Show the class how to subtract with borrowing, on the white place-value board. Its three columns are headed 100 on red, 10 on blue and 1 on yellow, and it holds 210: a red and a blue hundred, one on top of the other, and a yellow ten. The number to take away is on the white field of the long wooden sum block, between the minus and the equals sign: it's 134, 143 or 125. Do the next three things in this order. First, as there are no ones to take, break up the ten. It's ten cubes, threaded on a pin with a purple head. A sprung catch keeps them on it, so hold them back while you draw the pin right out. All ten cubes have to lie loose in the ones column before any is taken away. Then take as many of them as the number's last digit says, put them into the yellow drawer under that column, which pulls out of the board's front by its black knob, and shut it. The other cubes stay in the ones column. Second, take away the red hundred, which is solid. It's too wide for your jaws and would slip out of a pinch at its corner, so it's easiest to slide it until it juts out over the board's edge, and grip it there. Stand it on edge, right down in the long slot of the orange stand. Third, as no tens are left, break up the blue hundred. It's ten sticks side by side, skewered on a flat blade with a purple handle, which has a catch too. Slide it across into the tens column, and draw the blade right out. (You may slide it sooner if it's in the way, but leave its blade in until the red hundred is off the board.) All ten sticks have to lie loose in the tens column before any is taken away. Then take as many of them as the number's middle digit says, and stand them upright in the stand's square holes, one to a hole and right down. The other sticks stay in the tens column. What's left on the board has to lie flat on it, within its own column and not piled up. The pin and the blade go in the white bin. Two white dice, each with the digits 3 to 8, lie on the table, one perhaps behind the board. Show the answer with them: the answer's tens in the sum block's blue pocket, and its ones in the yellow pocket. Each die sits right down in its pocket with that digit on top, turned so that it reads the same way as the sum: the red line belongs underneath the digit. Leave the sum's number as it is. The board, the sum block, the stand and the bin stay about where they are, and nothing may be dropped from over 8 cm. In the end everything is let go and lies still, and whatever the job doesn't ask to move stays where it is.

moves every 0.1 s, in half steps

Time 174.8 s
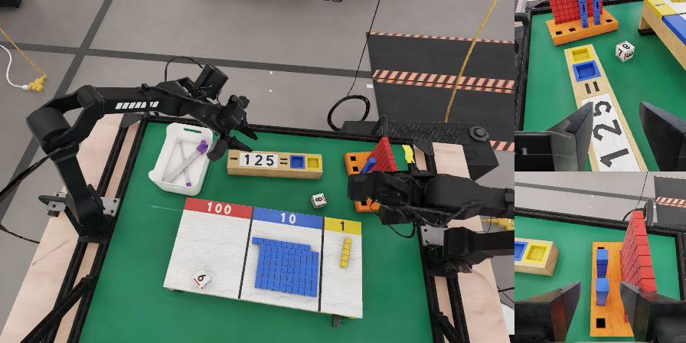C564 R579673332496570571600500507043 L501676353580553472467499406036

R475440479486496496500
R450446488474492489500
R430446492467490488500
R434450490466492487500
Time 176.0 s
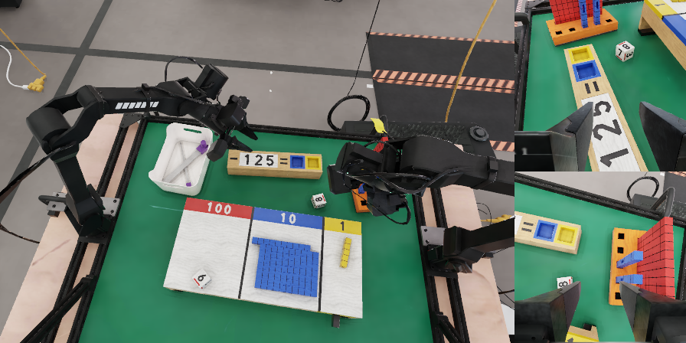C564 R564664328501588547599491515043 L501676353580553472467499406036

R452592494455490488500
R443608492447490490500
R445616491442492492500
R451612490442494497500
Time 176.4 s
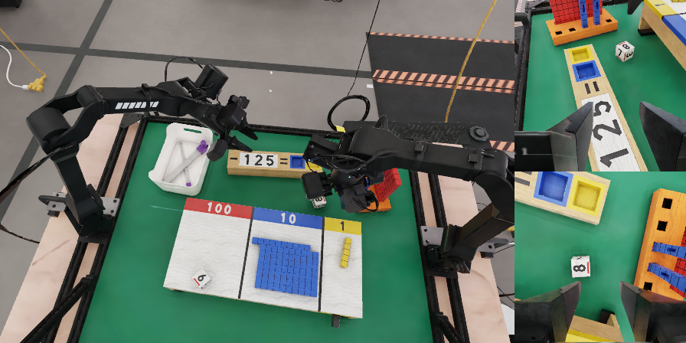C564 R554686326505599513597492523043 L501676353580553472467499406036

R460598489448496500500
R470576491459498504500
R482548496475500504500
R493520499490500503500
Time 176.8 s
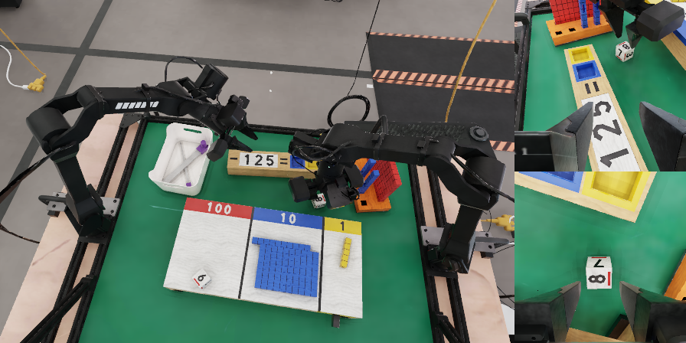C564 R549699325504599488597500525043 L501676353580553472467499406036

R497502499
hold
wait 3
R500512500
R499532498
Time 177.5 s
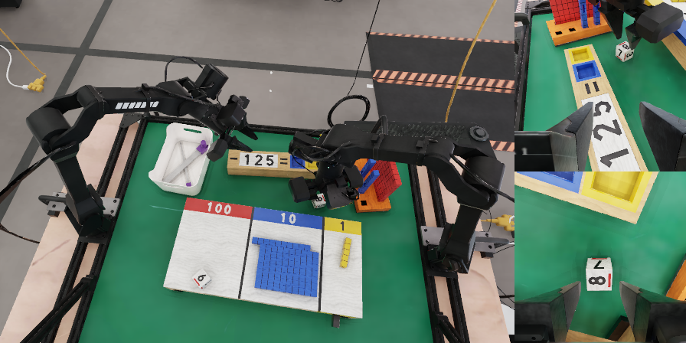C564 R549701325503599488597500525043 L501676353580553472467499406036

R502538495
R501522497
R500506500
hold
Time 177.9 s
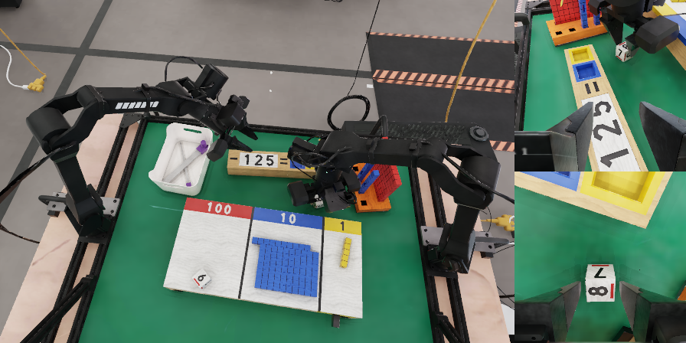C564 R548705325503599488597500526043 L501676353580553472467499406036

hold
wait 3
R500500500500498500460
R500500500500498500460
R500500500499500498469
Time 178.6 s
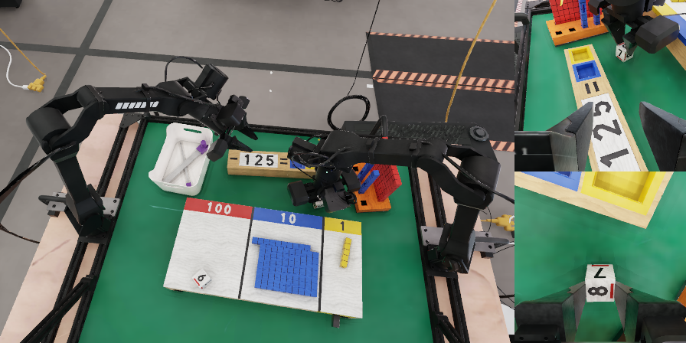C564 R548704325503599488597500526029 L501676353580553472467499406036

R500500500500500500471
R498500501500500500471
R502502499500500500471
hold
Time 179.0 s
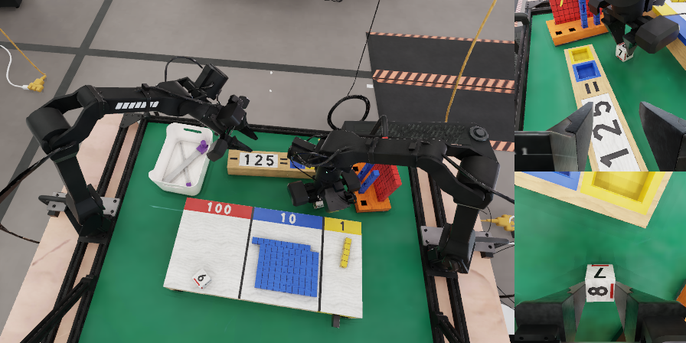C564 R549704325503599488597500526029 L501676353580553472467499406036

hold
hold
hold
R500486500
R500472500
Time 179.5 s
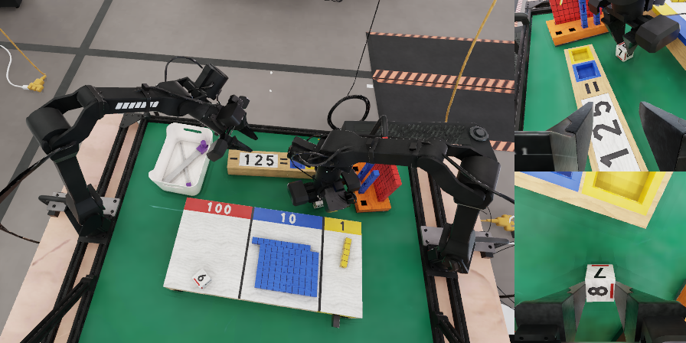C564 R548703325503599488597500526029 L501676353580553472467499406036

R467448484501514502490
R438436465498530501490
R420428456499538503490
R424430454499538503490
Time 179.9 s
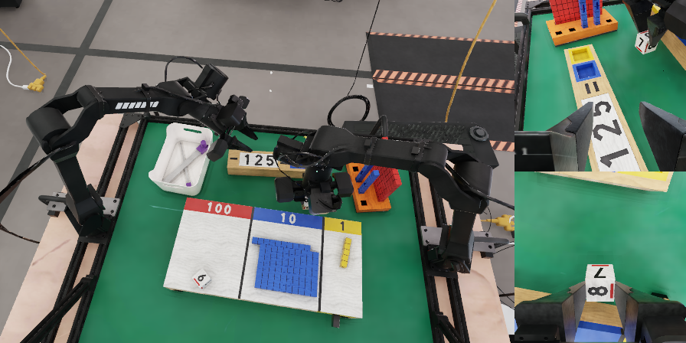C564 R537691318500599488600500507029 L501676353580553472467499406036

R454458472501522502490
R484486491500508500490
hold
hold
